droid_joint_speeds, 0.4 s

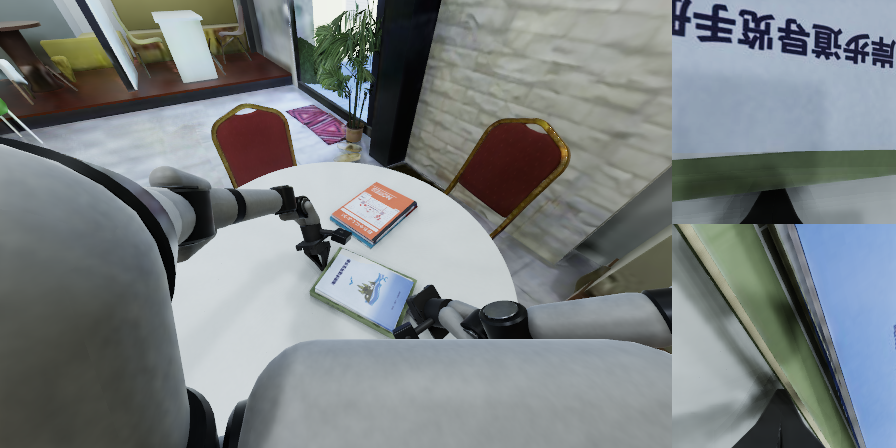R joints -46 65 -103 -122 -37 32 -10, 319 -123 14, 43 30 -85, 70 48 52, 0. L joints -54 23 -74 -55 8 -7 -81, 445 102 13, -51 -25 -82, -81 45 38, 0. Torso joints 580. Base. Camera 64 60 590, 69 0 -72, 0 -100 0

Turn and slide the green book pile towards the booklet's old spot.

[-0.03, -0.05, 0.02, -0.05, 0.00, 0.02, 0.00, 1.00, 0.01, -0.02, 0.00, -0.05, 0.03, 0.03, 0.01, 1.00, 0.000, 0.000, 0.000, 0.000]
